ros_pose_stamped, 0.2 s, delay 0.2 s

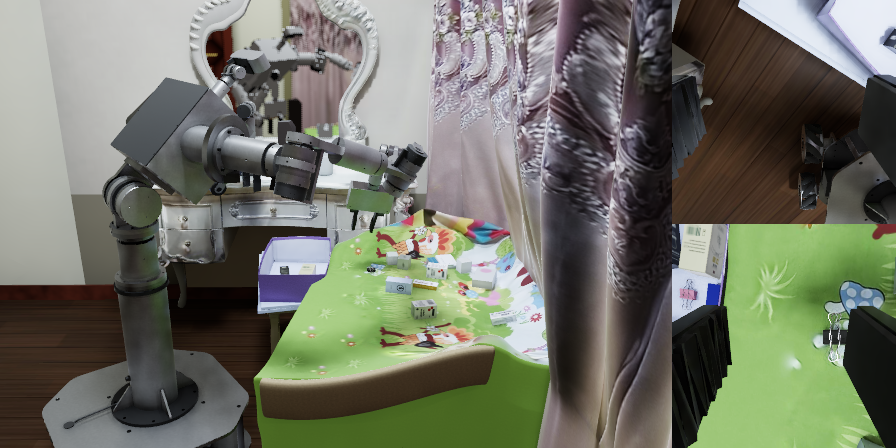R 498 -52 166, 4 36 -93, 84 -51 -16, 52. L 351 451 212, -1 0 -100, 3 -100 0, 72. Camera -655 -1512 852, 55 76 -34, 81 -58 0
right_pose: {position: {x: 0.4979, y: -0.0524, z: 0.1659}, orientation: {x: -0.863, y: -0.470, z: -0.104, w: 0.151}}
right_gripper: {position: 0.0519}
left_pose: {position: {x: 0.3508, y: 0.4509, z: 0.2123}, orientation: {x: -1.000, y: -0.014, z: 0.007, w: 0.000}}
left_gripper: {position: 0.0720}

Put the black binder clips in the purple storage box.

right_pose: {position: {x: 0.5041, y: -0.0594, z: 0.1425}, orientation: {x: -0.861, y: -0.480, z: -0.106, w: 0.133}}
right_gripper: {position: 0.0525}
left_pose: {position: {x: 0.3514, y: 0.4479, z: 0.2123}, orientation: {x: -1.000, y: -0.013, z: 0.006, w: 0.000}}
